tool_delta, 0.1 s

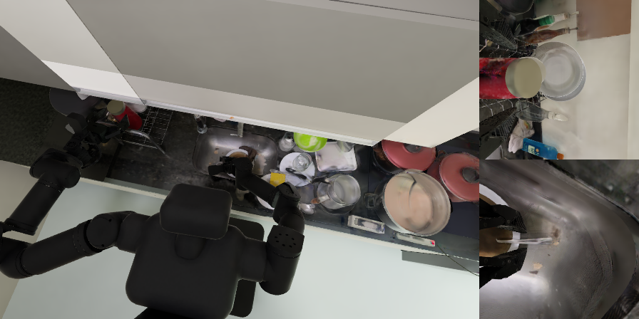R -107 1298 383, -35 88 32, -17 -39 90, 29. L -510 864 493, 26 34 90, 96 0 -28, 95. Camera 1340, 0 95 30, 100 0 0

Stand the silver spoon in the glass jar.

R500500513500500501499 L492500470500500500500
